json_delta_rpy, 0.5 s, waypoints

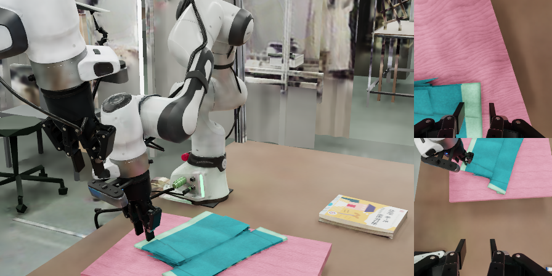R 206 -350 427, -2 31 -95, 100 5 -1, 38. L 99 -22 127, 4 18 -98, -96 29 2, 38. Camera 819 -1105 776, -43 85 -30, 89 45 0

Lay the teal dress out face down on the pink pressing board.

{"right": {"position": {"x": -0.6, "y": -0.8, "z": 0.7}, "rotation": {"roll": 0.4, "pitch": -0.1, "yaw": -0.1}}, "left": {"position": {"x": 1.3, "y": -1.2, "z": -13.3}, "rotation": {"roll": -0.9, "pitch": -0.5, "yaw": 1.1}, "grip": 0.43}}
